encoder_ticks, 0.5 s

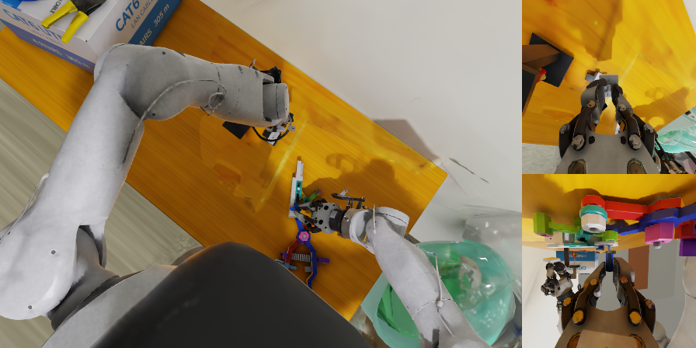R joints -13 -65 -24 -69 131 41 12, 360 28 74, -22 74 -63, -96 -29 -1, 13. L joints -17 -73 62 -73 -106 24 -2, 524 228 87, 28 0 -96, 61 -78 18, 8. Camera 182 20 1039, 19 16 -97, 63 -78 0
1904,1307,1777,1267,3538,2519,2183,13,1859,1218,2754,1220,845,2320,2020,8

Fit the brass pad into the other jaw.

1911,1285,1736,1292,3545,2503,2218,6,1859,1218,2754,1220,845,2320,2020,0
